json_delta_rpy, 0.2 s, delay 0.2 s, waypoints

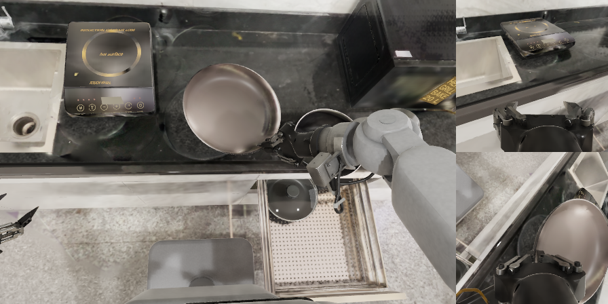R 390 -139 214, 30 49 -82, 64 53 56, 4. L 290 443 92, 73 -32 -61, -38 -93 3, 88. Camera 152 2 846, 33 -10 -94, -4 -100 9

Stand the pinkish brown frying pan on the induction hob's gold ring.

{"right": {"position": {"x": 87.3, "y": 32.0, "z": -23.0}, "rotation": {"roll": -14.4, "pitch": -1.5, "yaw": 9.7}, "grip": 0.00}}
